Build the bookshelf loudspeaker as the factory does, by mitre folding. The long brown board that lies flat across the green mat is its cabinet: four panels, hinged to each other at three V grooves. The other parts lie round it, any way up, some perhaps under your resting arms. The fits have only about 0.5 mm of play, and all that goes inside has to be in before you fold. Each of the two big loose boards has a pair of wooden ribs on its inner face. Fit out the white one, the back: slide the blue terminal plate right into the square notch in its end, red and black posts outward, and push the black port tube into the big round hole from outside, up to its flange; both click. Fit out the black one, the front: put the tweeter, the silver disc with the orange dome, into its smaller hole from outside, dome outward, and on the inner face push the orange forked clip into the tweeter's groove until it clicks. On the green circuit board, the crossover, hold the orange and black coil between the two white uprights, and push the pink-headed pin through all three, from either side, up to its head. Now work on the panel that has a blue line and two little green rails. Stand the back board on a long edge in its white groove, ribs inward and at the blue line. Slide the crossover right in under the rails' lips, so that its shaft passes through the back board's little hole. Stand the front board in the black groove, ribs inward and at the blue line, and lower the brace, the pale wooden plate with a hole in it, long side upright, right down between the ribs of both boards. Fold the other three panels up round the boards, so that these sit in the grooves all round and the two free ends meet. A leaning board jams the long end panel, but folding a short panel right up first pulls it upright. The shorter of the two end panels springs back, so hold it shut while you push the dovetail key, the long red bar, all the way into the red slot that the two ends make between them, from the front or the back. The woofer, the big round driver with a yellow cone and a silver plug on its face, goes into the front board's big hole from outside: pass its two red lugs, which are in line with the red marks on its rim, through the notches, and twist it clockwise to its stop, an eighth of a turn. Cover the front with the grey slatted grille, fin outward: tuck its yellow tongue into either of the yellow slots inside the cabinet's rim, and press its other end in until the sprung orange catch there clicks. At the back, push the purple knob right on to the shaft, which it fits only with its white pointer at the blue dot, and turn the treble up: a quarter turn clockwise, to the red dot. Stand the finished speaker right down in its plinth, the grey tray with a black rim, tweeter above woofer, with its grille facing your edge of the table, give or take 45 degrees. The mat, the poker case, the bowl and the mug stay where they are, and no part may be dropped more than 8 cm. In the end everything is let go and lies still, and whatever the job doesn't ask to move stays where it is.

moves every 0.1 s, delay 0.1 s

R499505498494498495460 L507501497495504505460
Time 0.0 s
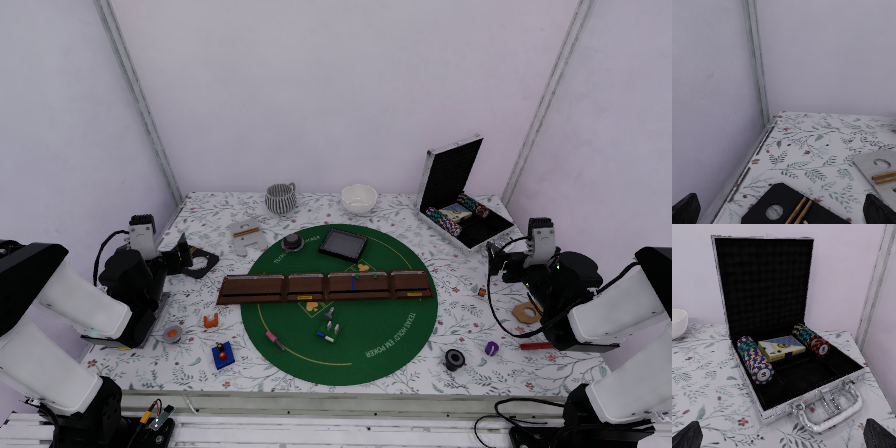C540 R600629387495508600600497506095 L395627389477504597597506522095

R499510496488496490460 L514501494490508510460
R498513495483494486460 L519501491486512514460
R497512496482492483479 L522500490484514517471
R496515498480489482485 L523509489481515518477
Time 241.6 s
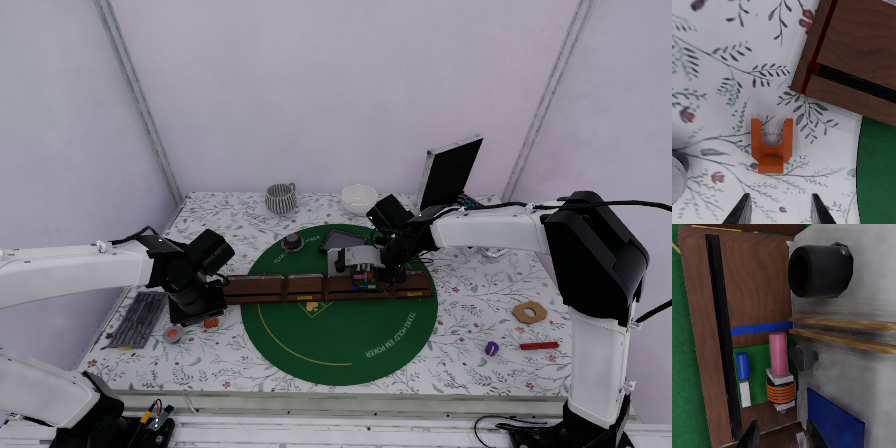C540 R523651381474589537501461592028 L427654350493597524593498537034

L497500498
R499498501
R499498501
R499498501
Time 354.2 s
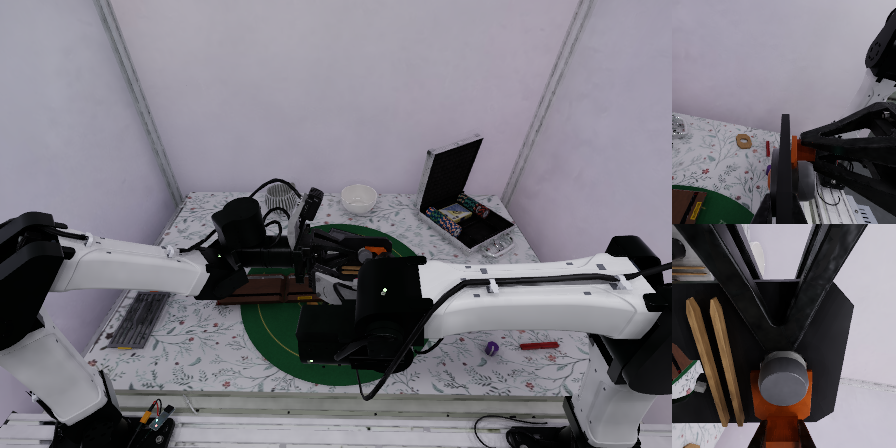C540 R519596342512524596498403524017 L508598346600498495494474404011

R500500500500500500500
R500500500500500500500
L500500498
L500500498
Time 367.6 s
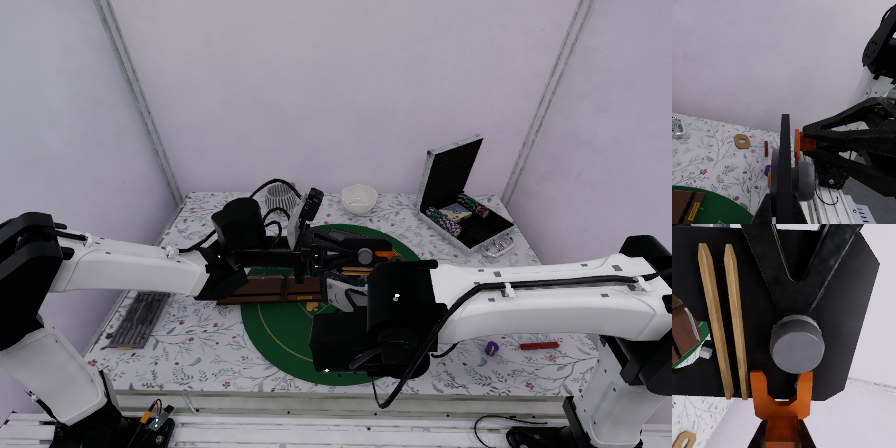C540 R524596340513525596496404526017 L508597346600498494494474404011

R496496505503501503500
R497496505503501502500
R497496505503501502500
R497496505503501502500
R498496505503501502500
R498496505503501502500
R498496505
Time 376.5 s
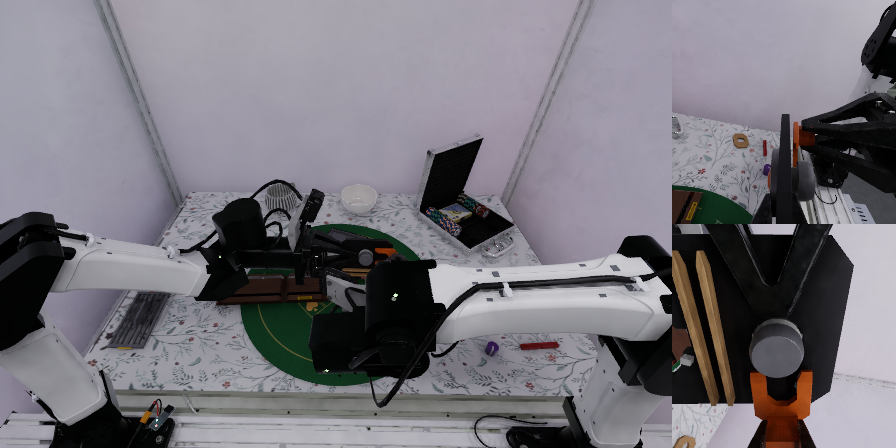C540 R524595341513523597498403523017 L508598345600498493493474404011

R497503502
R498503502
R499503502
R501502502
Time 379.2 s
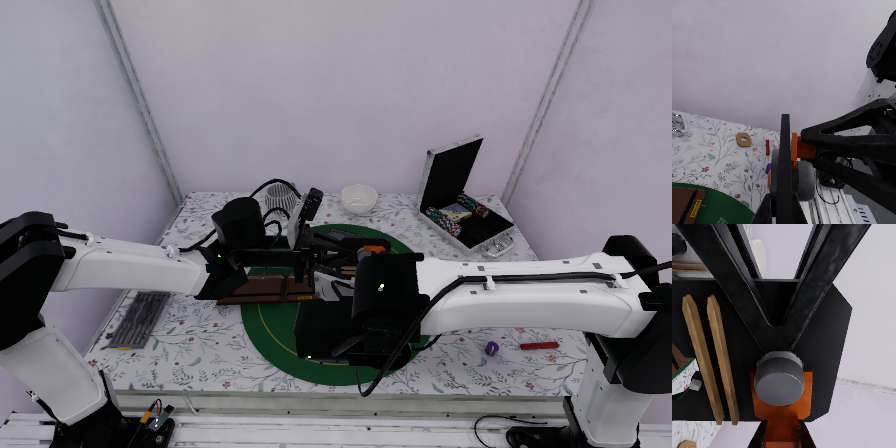C540 R519596343513524596496403525017 L508598347600498495494473404011

L501499498
R500500499 L501499498
R500500500 L500499498
hold
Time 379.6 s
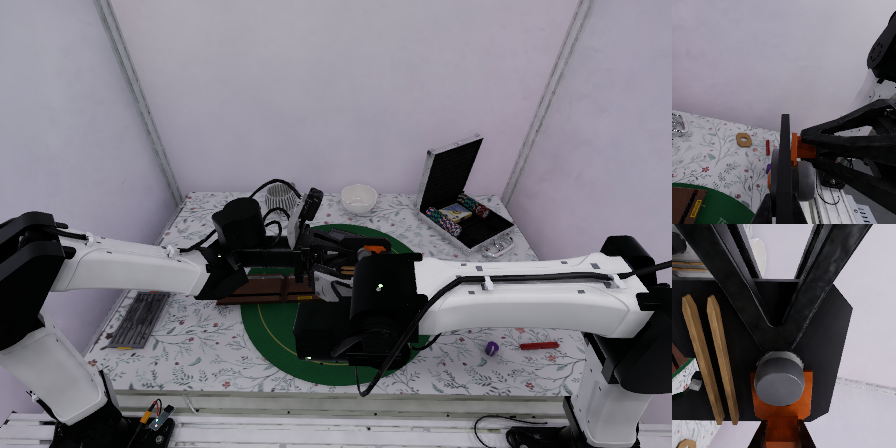C540 R519596343514524596496403525017 L508598347600498495495473404010

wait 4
R503500498
R505499496500499500500
R506499496
R509499496
R512498495
R512498495
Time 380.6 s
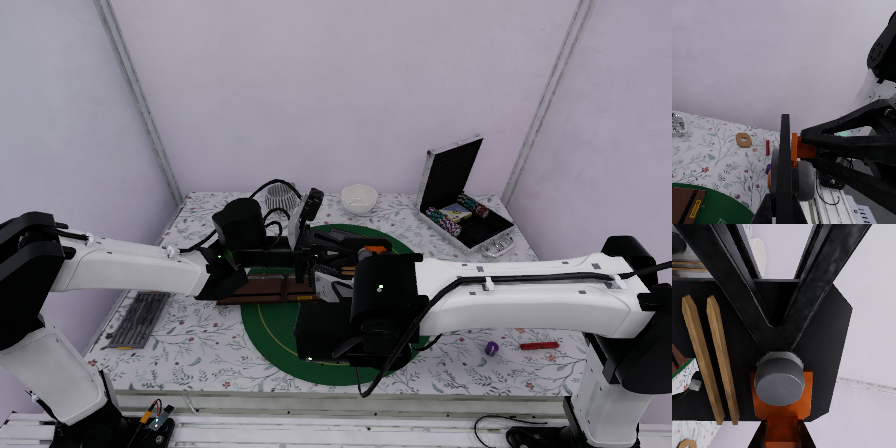C540 R520596342513524596496403525017 L508598346600498495494473404011

R513498496
R516497497 L498499502
R516497497 L498499503
R514496497 L498499502
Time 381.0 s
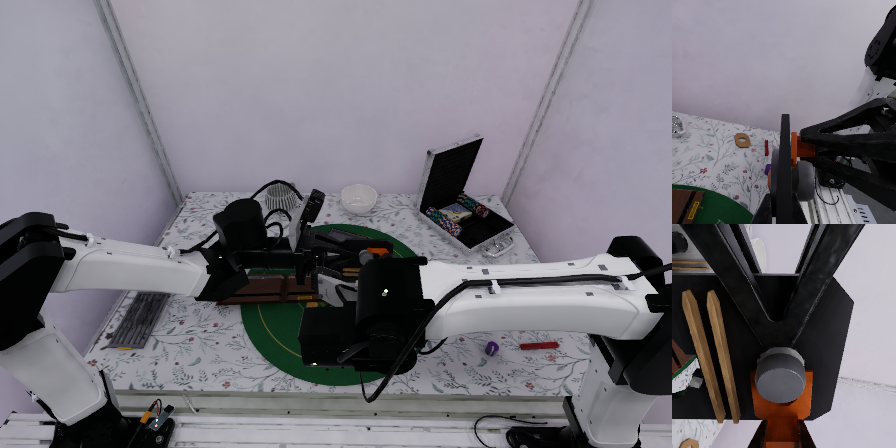C540 R521596342513524596497403525017 L509598345600498494494474404011

R511497497
R509498498
R509498498500500497500
R509498498499499497500
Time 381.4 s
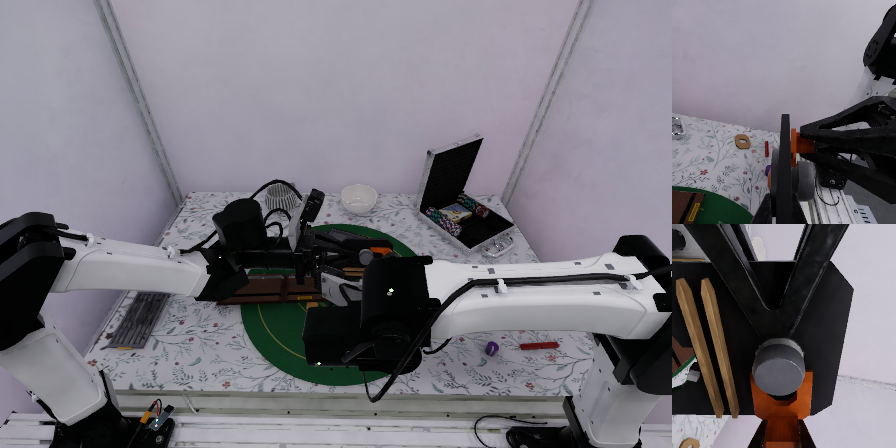C540 R522595341513524596498403525017 L509598345600498494494475403011

R508498498499499497500
R506498498
R502498499
hold
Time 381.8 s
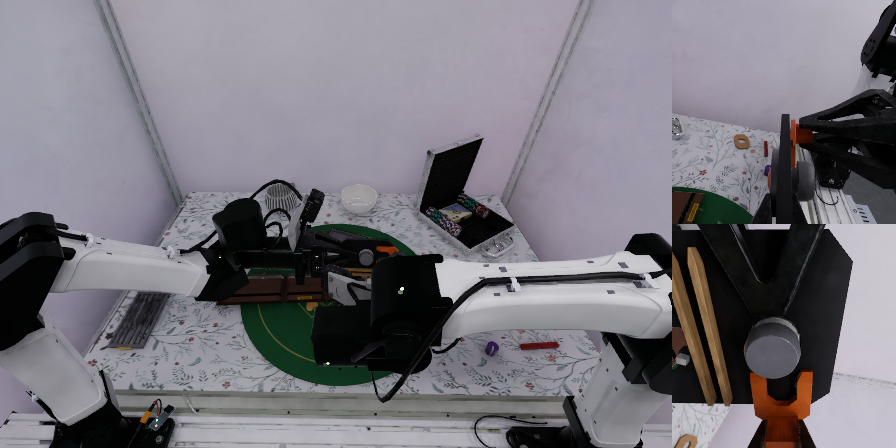C540 R524594341513524596498403525017 L508597345600498494493475403011

R498502499 L500501502
R498502499 L500501502
R498502499
R498502499
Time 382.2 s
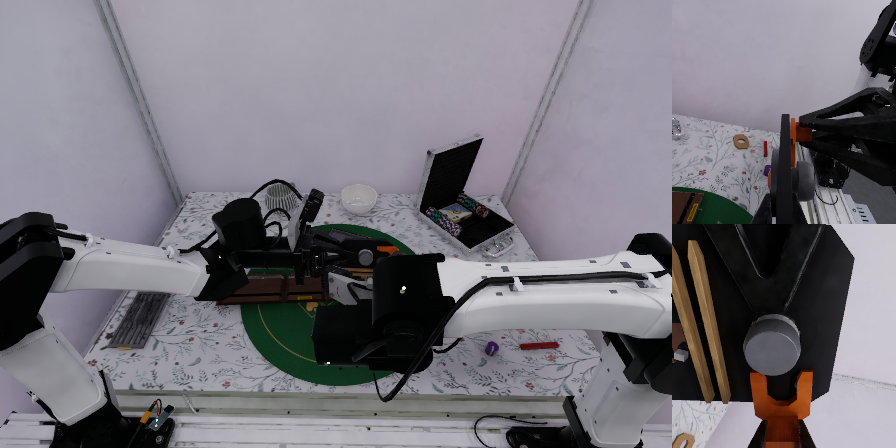C540 R524594341513525596496403525017 L508597345600498493493475403011

R499502499 L500501502
R499502500 L500501502
L500501502
L500501502
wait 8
R497501499501501502500
R495502498502502504500
R494502500502502503500
R495499502502502502500
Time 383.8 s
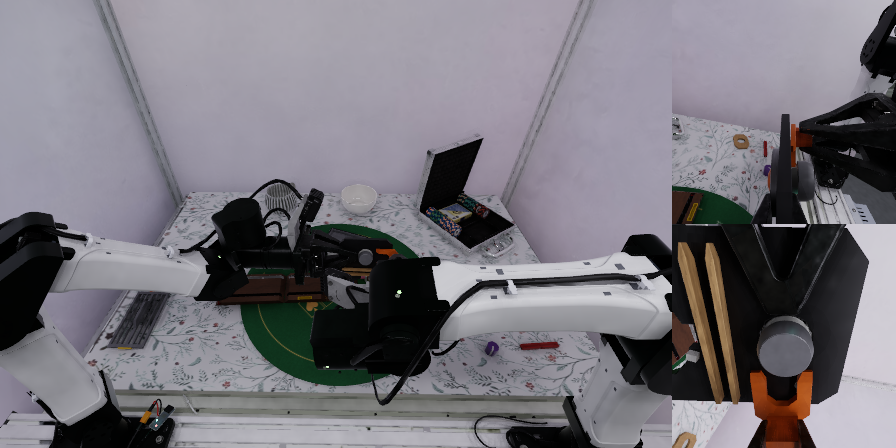C540 R524597341514525596495403525017 L508598345600498493493474404011

R497494503502502503500
R499491503502502504500
R500491503502501503500
R500492503501501503500
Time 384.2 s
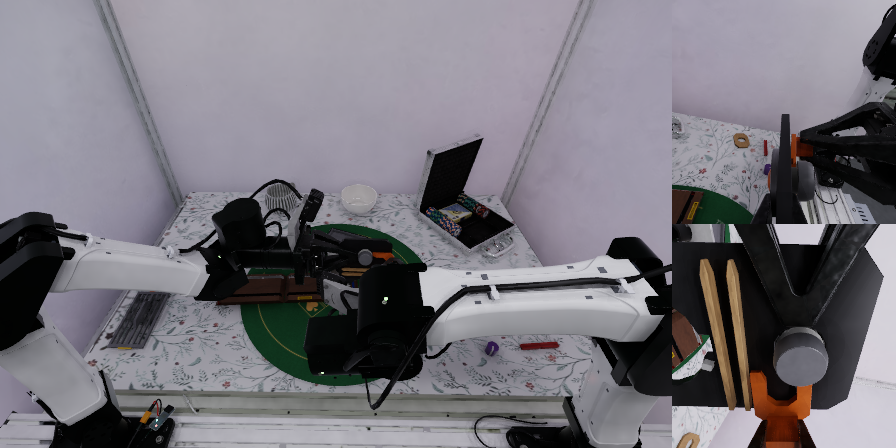C540 R523597341514524596496403525017 L508598345600498493493474404011

R500492503501501502500
R500492503501501502500
R500492503
R501495502
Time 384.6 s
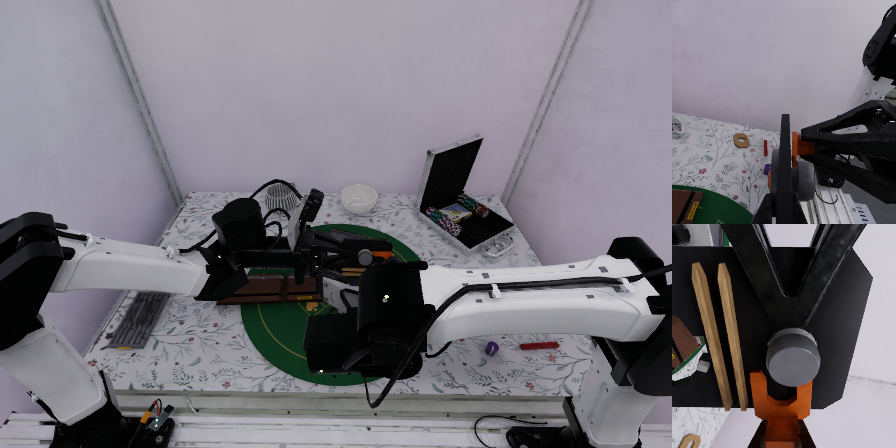C540 R522596341514525596498403525017 L508598345600498493493474404011

R501497501
hold
hold
hold
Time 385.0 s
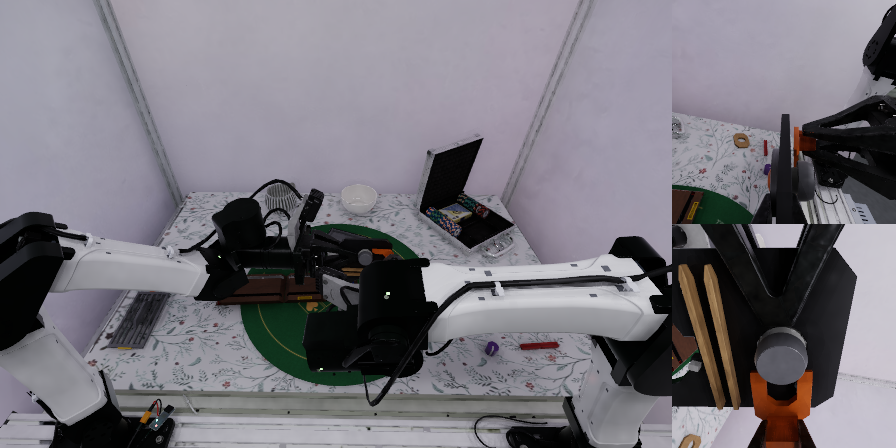C540 R522595341514525596499403525017 L508598345600498493493474404011

hold
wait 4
R500500502501500500500
R499502504
R497503505
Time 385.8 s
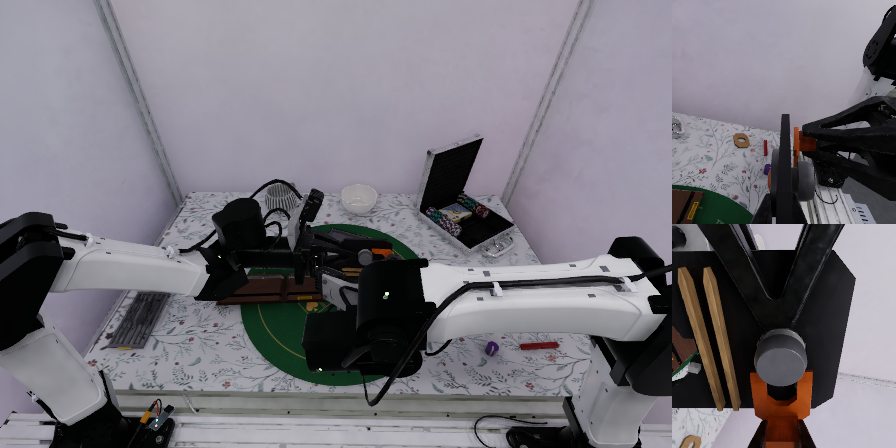C540 R522595341514524596499403524017 L508598345600498493493474404011

R495503506500500501500
R493504504
R492504503
R490504501
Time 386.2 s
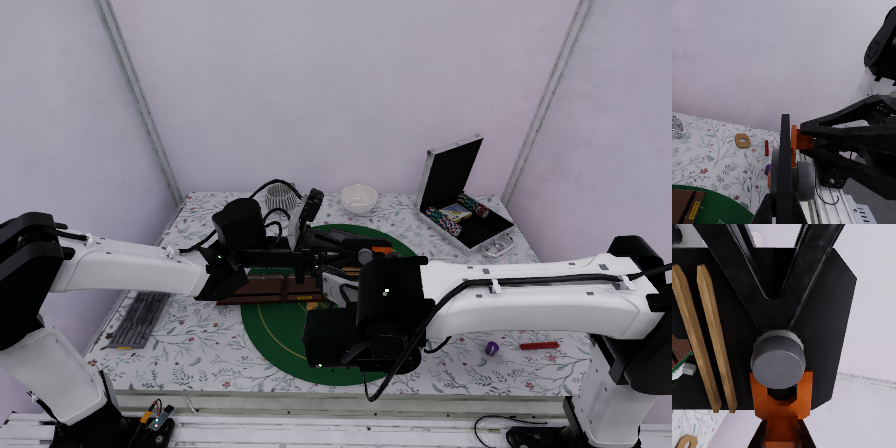C540 R522595342514524596497403524017 L508598346600498494494474404011

R488503500500499503500
R488503499500499503500
R489502499500499503500
R488502498500497503500
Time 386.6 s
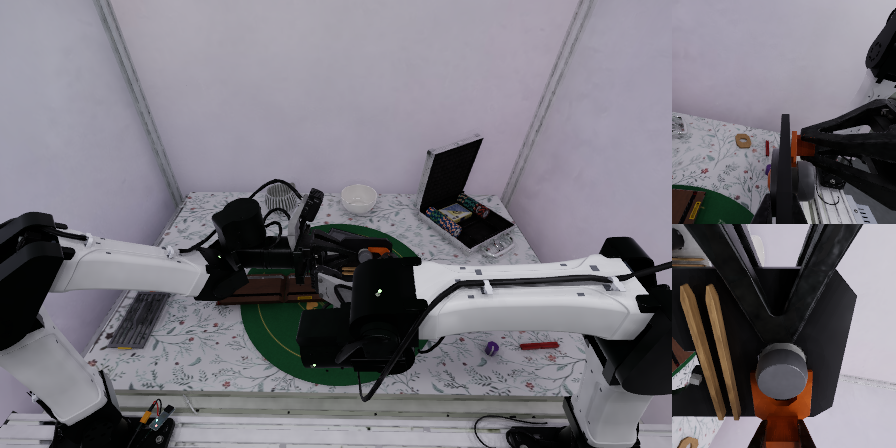C540 R520596342514523596498403524017 L508598346600498495494474404011

R487502499500497503500
R486502499500496504500
R486502500500496504500
R486502499500496505500
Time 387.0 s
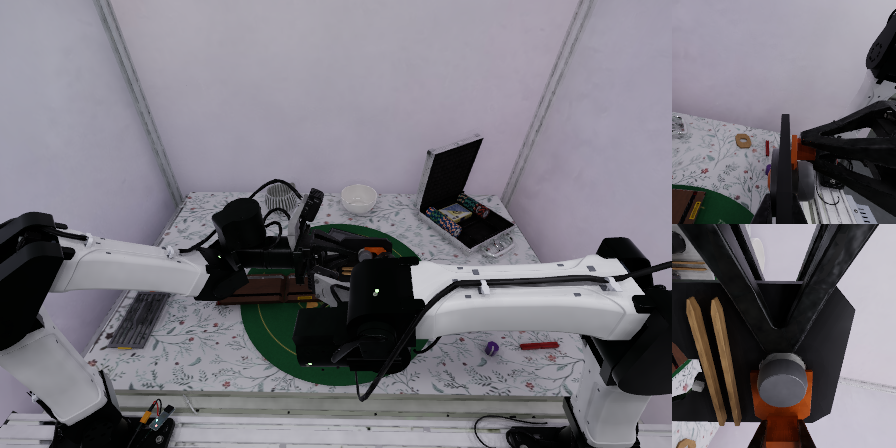C540 R519596342513523596495403524017 L508598346600498494494474404011

R486502499500497506500
R487503499500497508500
R500500500500500500500
hold
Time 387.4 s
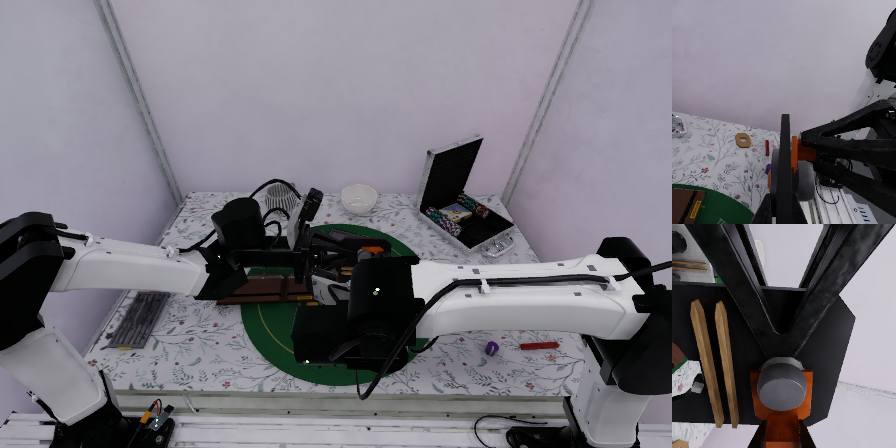C540 R518595342513523597492403524017 L508598346600498494494474404011

hold
hold
R499500499500500501500
R499500500
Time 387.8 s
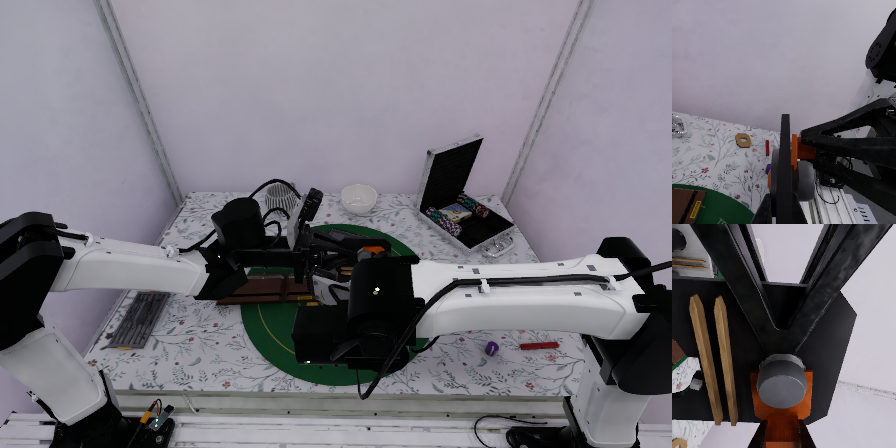C540 R519595342513523596491403524017 L508598346600498494494474404011

R499500501500500500500
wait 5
R502500498
R505499496
R505499496
R508499496
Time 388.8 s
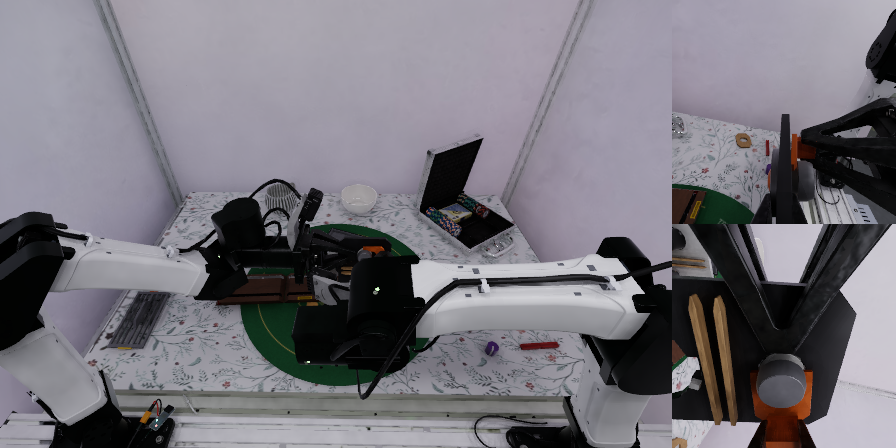C540 R519595342513523596492403524017 L508598346600498495494474404011

R511499495
R511499495
R514499494
R516498494
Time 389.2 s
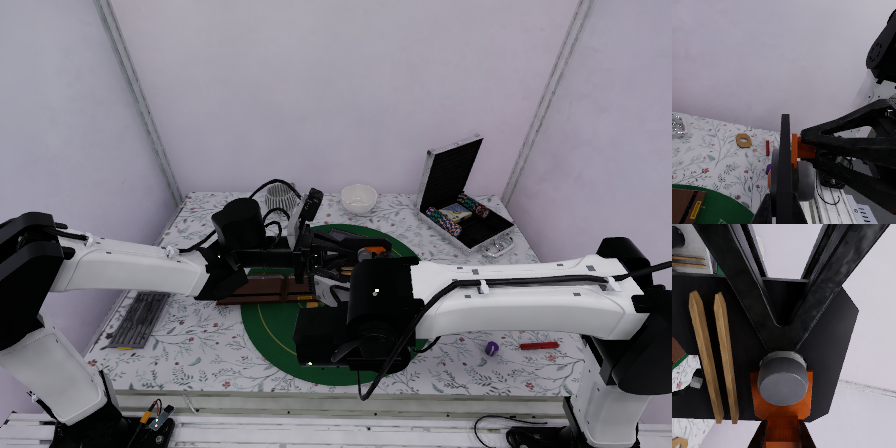C540 R519595342514522597492403524017 L508598346600498494494474404011

R516497494
R515497496 L499500502
R514497497 L499500502
R512498498
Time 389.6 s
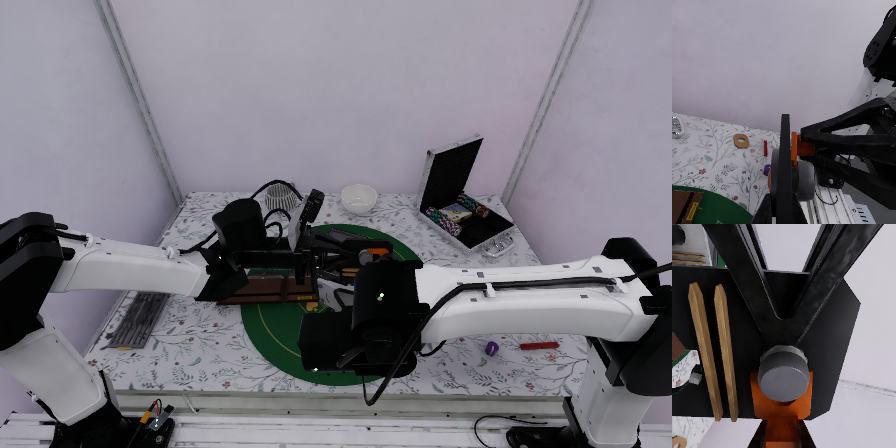C540 R521595341513522597491403523017 L508598345600498494493474404011

R511498498
R511498498
R509497498
R506498498
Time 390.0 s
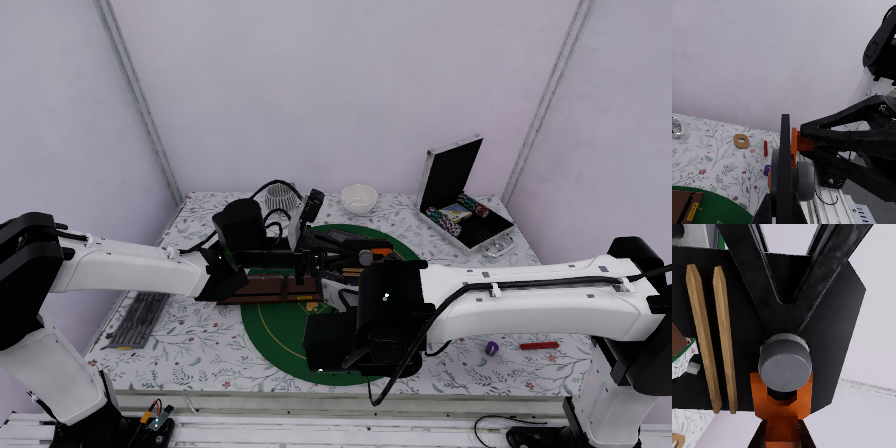C540 R523595341513522597491403523017 L508598345600498494493474404011

R502501498
R500503499
R499504499
R499503499
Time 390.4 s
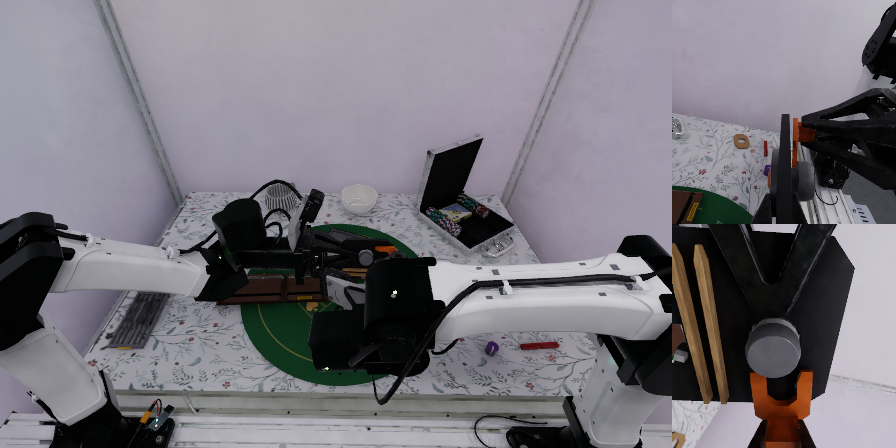C540 R524594341513522597492403523017 L508598345600498494493474404011

R499503499
R499503499
R499503499
R499503499
R499502499
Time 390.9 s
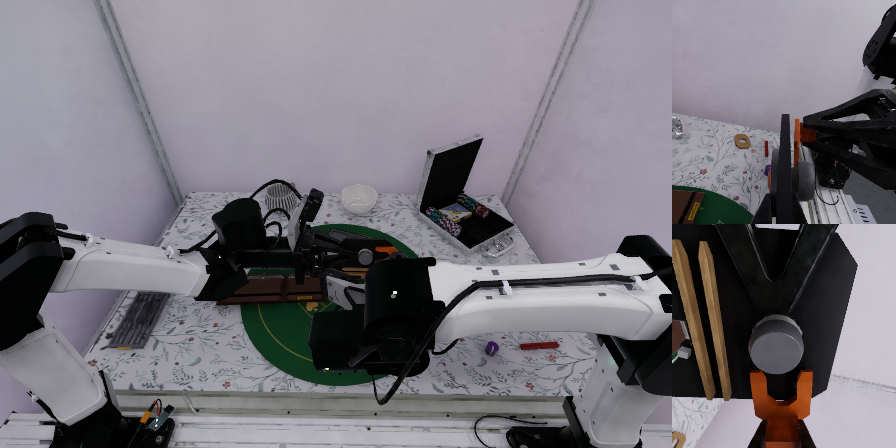C540 R524594341513522597492403523017 L508598345600498494494474404011

R499502499
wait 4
R499502502500501504500
R499503504501503508500
R498503504501503507500
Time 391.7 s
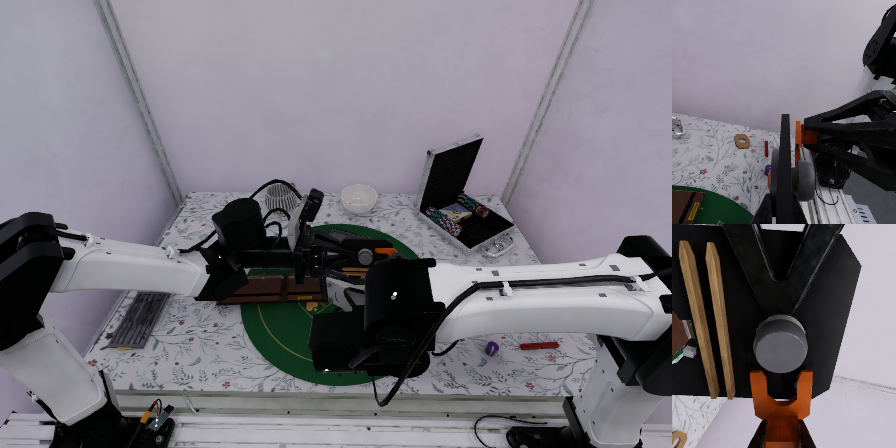C540 R524595341513523596492403524017 L508598345600498494494474404011

R496503504501503506500
R496503504500502504500
R497502504500502503500
R498499504500502503500
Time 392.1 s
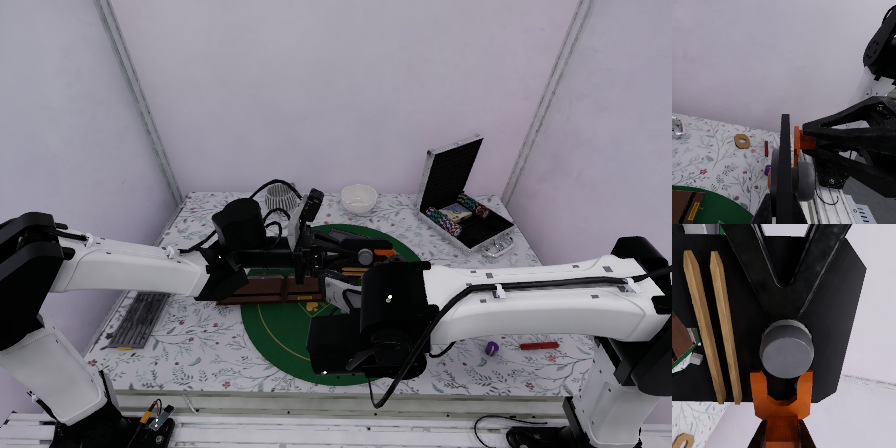C540 R523596341514523596495403524017 L508598345600498494494474404011

R498498504500502503500
R498498504500501503500
R498498504
R499497503
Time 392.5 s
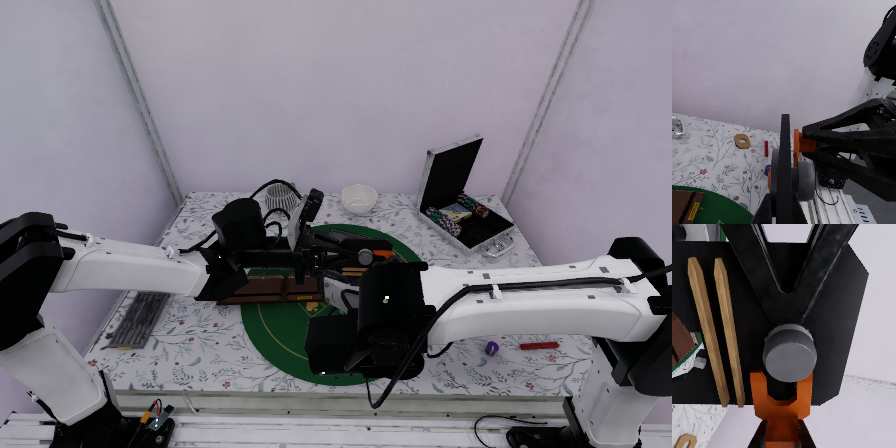C540 R523596341514523596496403524017 L508598345600498494494474404011

R499497502
R499497502
R499497501
R500498501
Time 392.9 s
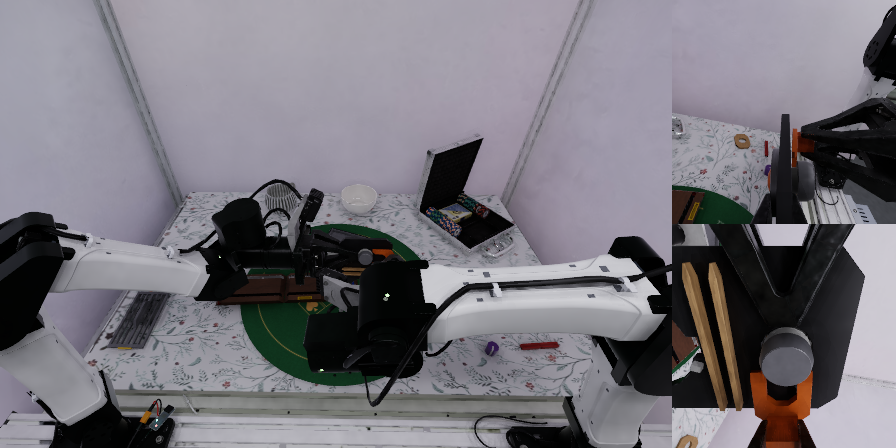C540 R522596341514523596497403524017 L508598345600498494494474404011

hold
hold
R501498500
R502498499
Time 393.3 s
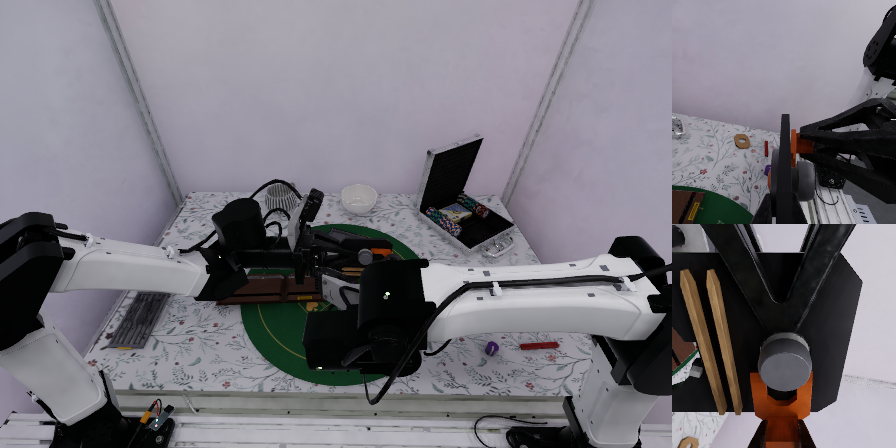C540 R522596341514523596498403524017 L508598345600498494494474404011

R502498500
R502498500
R502498500
R501499500
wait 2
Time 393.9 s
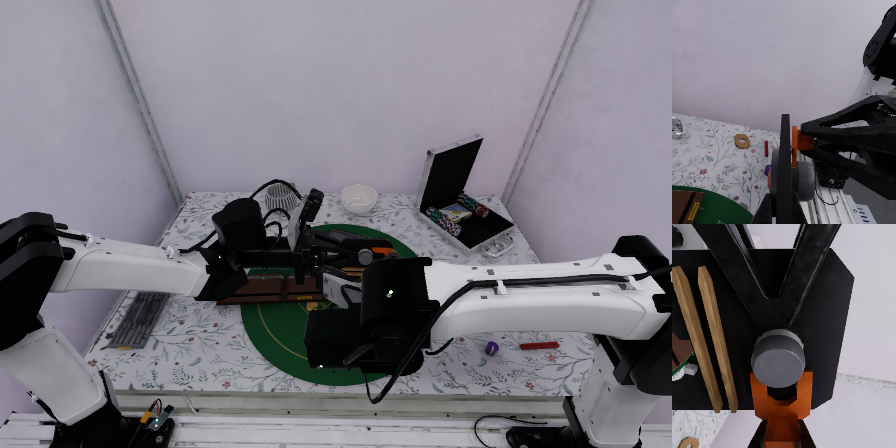C540 R522595341513524596499403524017 L508598345600498494494474404011

hold
R499502501
R498502502
R496503504500500500500
R495503505
R494503504
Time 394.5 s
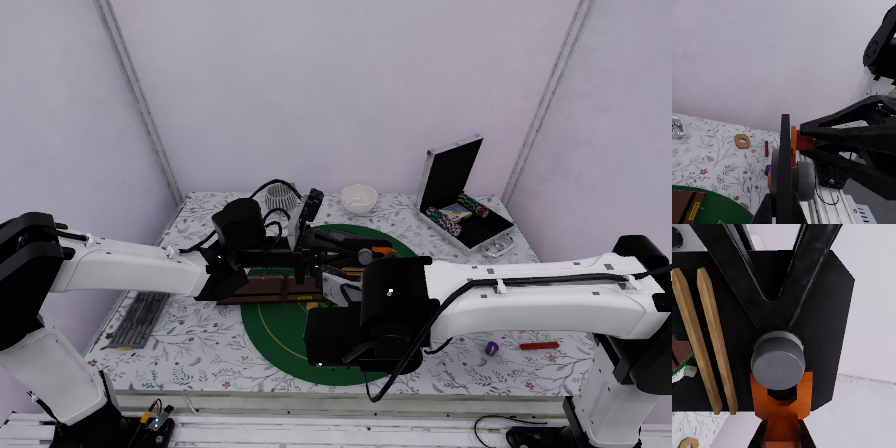C540 R522595342513524596499403524017 L508598346600498494494474404011

R494502503
R493502500 L501500498
R491502499 L501500498
R490502498 L501500498
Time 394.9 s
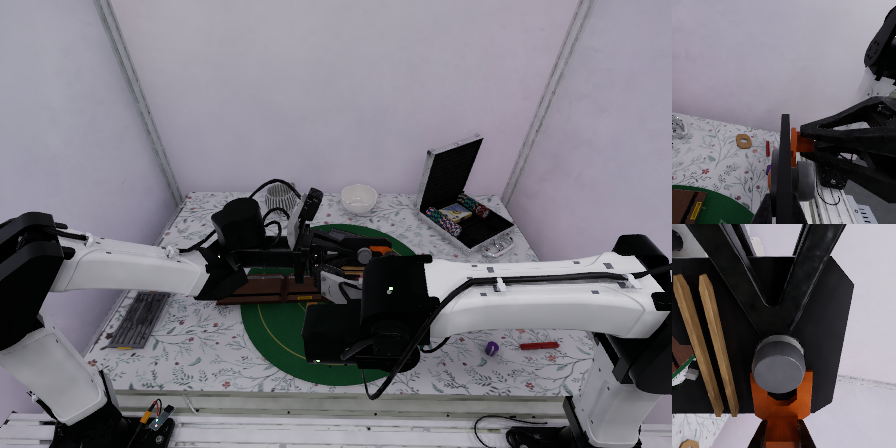C540 R521595342513524596500403524017 L508598346600498495494474404011

R489505498500499499500 L501500498
R487506498
R486506498501497501500
R484506498501496501500
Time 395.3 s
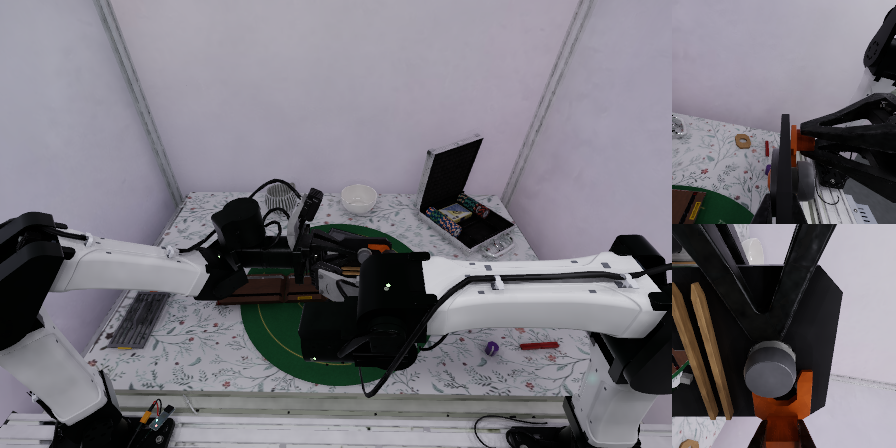C540 R521594342513524596499403525017 L508598346600498494494474404011

R482506499501496501500
R482505499501497503500
R500500500500500500500
R500500500500500500500
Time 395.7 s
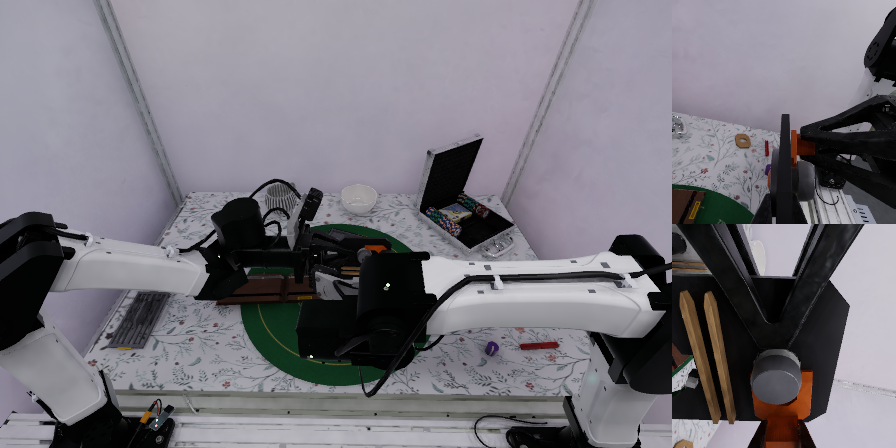C540 R519595342512524596495403525017 L508598346600498494494474404011

hold
hold
hold
R500500499
R500500500
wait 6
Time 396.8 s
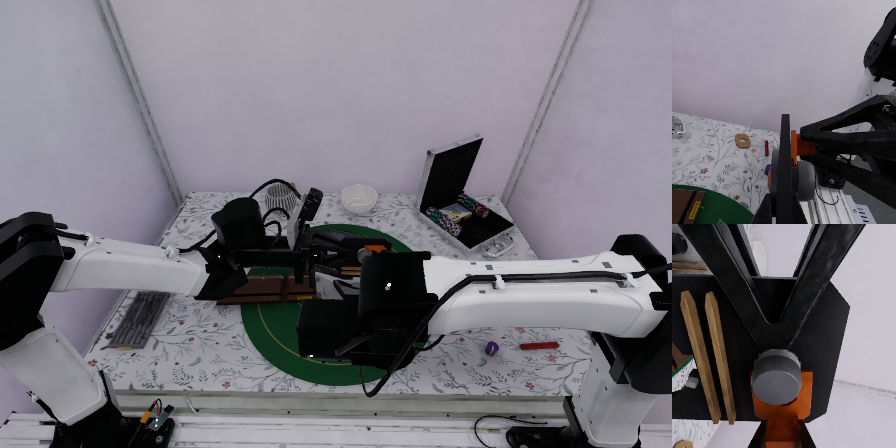C540 R519595342512525596495403525017 L508598346600498494494474404011

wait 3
R502499498
R504499496
R507499495
R510499496
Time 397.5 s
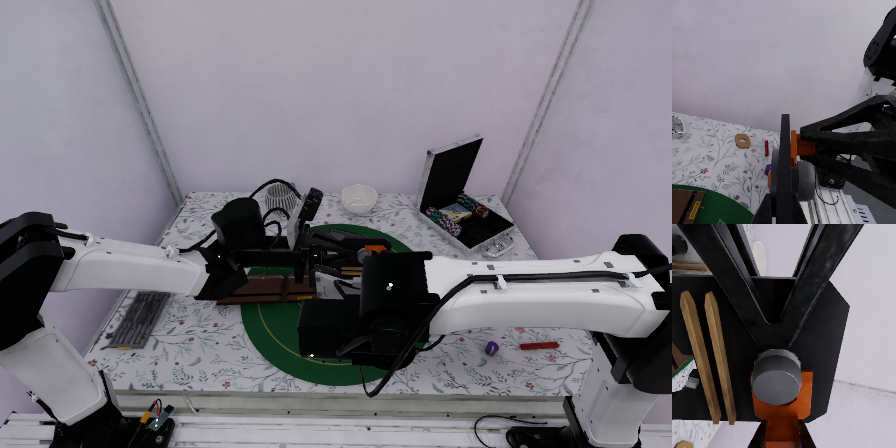C540 R520595342512525596496403525017 L508598346600498494494474404011

R510498496
R510498495
R509499495
R507501495
